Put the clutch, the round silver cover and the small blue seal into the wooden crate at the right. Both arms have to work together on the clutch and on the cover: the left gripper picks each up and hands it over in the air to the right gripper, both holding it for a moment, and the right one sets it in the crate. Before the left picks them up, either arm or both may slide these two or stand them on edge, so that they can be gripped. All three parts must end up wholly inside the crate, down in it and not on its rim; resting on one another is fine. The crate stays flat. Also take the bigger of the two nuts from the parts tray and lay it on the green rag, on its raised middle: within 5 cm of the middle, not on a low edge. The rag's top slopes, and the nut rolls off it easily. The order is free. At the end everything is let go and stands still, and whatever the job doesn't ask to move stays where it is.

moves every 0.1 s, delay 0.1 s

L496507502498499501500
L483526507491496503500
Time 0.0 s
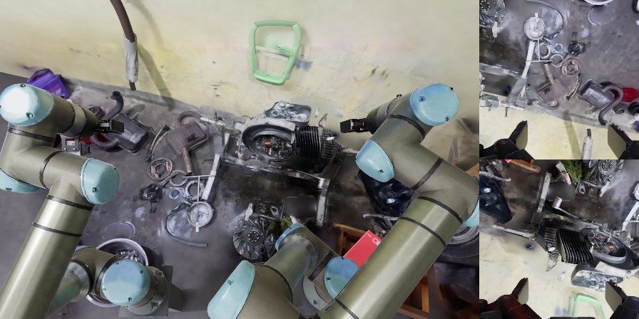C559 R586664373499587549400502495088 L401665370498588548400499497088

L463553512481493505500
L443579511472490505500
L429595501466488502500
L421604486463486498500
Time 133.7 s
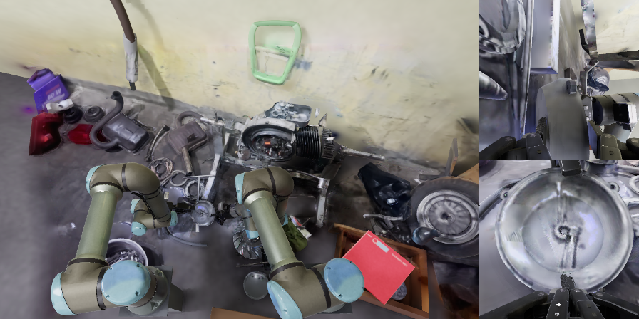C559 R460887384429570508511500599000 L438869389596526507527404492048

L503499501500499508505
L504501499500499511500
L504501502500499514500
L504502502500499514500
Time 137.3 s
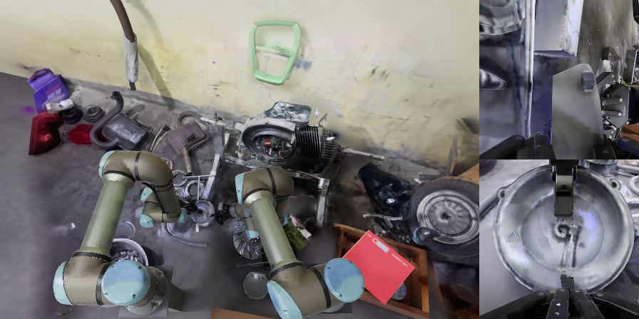C559 R460887384429570508511500599000 L445875385582557492557418494035

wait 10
R503497498498501501500 L499498501
R506494498497501502500 L499497501
R510489498495503504500 L499494501
R510486501495503504500 L499492502
R510485500494504505500 L498490502
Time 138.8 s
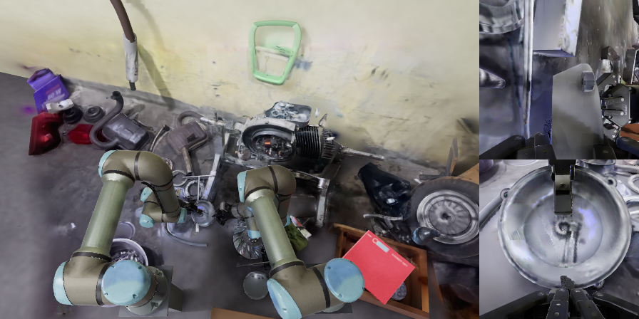C559 R463885383428569506512505599000 L445874385582557492557418495035

R509481498492505506500 L499485502
R508477495490507508500 L499480501
R503473490487508510514 L500474501
R497473488486509511509 L500471500
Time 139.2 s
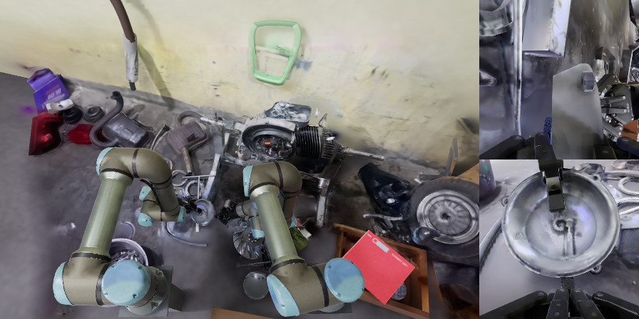C559 R466879381423564503519517597001 L444869385582557492557418495035

R492472485485509512517 L498470497500501498490
R490471484485510512505 L497472493499502496490
R489471482484510513515 L494475488499503493490
R489472481484510512509 L492476485498503492490
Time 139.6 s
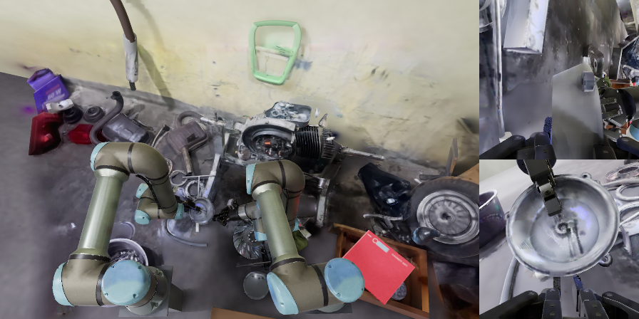C559 R464869375415553502525539589017 L444859383583554490554416495035

R490473480484510512516 L490478482498503490490
R490473480484510512508 L489478482498503490490
R489474479483510513515 L489479481499503490490
R489474480483509512508 L489478482498503491490
